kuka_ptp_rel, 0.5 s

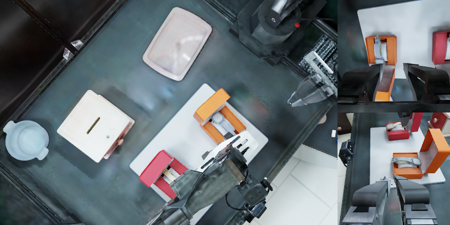R joints 84 -20 52 118 -79 -60, -167 -264 185, 15 84 -51, 99 -17 2, 0. L joints -12 28 -25 0 76 85, -104 -57 163, -3 -17 -99, 14 98 -17, 34. Camera 11 13 848, 7 -7 -100, -76 -65 0

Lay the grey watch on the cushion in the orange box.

L: PTP_REL {A1 -5.16, A2 -22.05, A3 23.33, A4 1.25, A5 -1.13, A6 -5.35}
L: GRIP(34.2)
